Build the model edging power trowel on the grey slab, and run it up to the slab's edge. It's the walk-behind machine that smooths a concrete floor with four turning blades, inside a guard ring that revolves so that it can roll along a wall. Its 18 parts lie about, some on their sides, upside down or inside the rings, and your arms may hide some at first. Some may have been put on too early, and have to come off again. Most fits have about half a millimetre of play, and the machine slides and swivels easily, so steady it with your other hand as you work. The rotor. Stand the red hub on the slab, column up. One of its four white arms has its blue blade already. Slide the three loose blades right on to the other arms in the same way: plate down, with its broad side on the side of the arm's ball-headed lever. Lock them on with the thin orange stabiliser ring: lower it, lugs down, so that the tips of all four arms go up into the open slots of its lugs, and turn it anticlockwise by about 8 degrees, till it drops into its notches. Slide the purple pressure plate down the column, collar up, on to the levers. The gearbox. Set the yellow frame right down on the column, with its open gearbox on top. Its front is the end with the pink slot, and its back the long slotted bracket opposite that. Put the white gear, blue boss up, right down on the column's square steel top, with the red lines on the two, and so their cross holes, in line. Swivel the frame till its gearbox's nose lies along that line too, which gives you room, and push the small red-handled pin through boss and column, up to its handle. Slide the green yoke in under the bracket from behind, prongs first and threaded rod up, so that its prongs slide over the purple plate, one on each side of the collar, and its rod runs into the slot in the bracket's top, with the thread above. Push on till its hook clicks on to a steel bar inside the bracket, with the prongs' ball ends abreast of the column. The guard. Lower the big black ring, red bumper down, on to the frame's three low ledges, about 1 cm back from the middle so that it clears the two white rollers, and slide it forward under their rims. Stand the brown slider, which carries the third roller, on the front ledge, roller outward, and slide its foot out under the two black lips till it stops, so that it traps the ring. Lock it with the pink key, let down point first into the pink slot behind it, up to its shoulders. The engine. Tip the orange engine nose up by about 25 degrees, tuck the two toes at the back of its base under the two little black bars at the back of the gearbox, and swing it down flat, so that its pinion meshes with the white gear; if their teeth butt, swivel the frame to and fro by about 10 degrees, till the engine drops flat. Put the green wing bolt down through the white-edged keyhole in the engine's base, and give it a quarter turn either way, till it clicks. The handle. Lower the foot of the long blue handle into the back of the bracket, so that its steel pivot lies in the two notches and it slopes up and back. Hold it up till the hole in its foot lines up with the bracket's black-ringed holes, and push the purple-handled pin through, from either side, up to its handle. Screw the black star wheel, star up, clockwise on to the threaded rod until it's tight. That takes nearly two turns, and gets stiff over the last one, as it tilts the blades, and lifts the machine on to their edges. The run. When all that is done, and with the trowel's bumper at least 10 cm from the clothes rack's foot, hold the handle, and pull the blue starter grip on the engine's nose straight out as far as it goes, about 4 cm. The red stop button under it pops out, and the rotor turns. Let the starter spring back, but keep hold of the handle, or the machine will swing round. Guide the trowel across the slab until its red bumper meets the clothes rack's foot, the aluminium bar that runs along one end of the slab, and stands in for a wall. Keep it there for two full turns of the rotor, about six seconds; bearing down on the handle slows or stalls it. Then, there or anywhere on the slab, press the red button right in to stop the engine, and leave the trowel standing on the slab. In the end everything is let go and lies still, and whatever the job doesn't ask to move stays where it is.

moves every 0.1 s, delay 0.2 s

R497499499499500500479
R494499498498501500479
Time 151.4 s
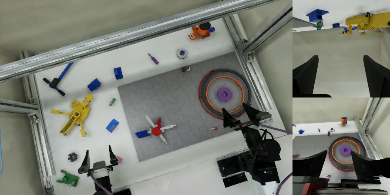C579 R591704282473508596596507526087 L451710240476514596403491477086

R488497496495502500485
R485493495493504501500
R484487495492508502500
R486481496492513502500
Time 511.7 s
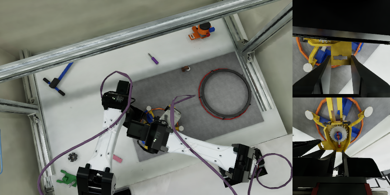C579 R508712251510598515581501441019 L497715262529594481447499415037

R503500508502500498500
R504500509503500497500
R505501510503500496500
R506502510503500496500
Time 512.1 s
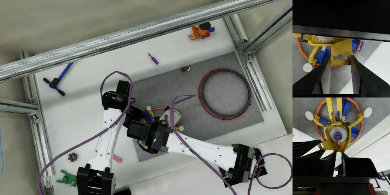C579 R508712251510598516581501441017 L497715262529594481447499415037

R506503509502500496500
R506504508501500497500
R505506507501500497500
R505508506
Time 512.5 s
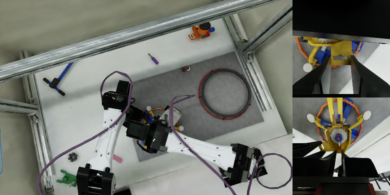C579 R509712252512598518581501441017 L497715262529594481447499415037

R505511506
R505513506
R504515506
R503514506
R502511506
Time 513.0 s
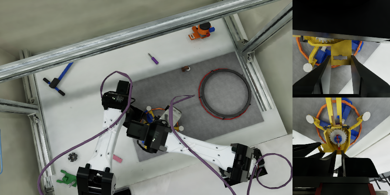C579 R509713252513597518581500441017 L497715262529594481447499415037

R502510506
R502508506
R503508506
R503508506
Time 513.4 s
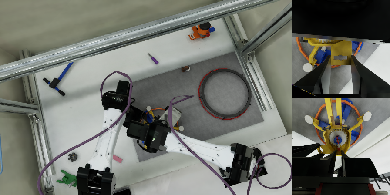C579 R509715253513597519581501441017 L497715262529594481447499415037

R503508506
R503506505
R502504504
R502501502
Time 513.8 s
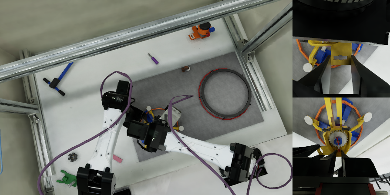C579 R509716253514597519581500441017 L497715262529594481447499415037

hold
hold
hold
hold
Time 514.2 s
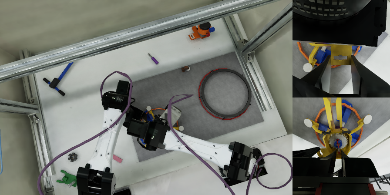C579 R510717254515597519581499441017 L497715262529594481447499415037

hold
R499498499
R499498499
R499498497
R498498496
R498498496
R498498495
R498498495
R498498496
R498498496500500500483
R498498496500500500483
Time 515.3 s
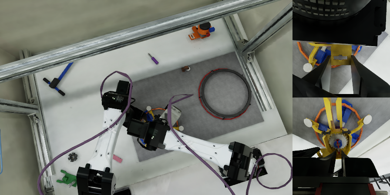C579 R510717254515597519581499441017 L497715262529594481447499415037

R498498497500500500491
R499498497500500500492
R499498498500500500492
R499498498500500500492
R499498499
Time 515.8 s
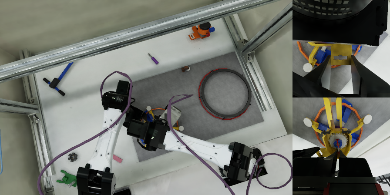C579 R510717254515597519581499441008 L497715262529594481447499415037

hold
hold
hold
hold
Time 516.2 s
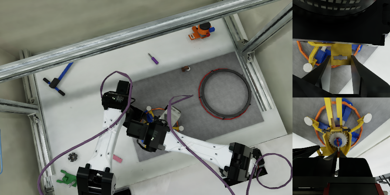C579 R510716253514597519581500441008 L497715262529594481447499415037

R500501500499500501492
R500500501498499501492
R500500501497498503492
R500499500495497504492
R499498499493496505492
R500496500492495506492
R500494502491495507492
R500494501491494508492
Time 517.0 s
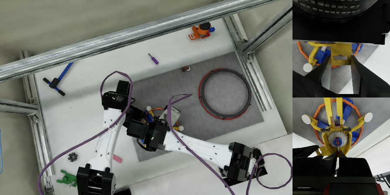C579 R509717253513598516582498443008 L497715262529594481447499415037

R500492500491494509492
R500491500492494509492
R500491500492494509492
R500491499492494509492
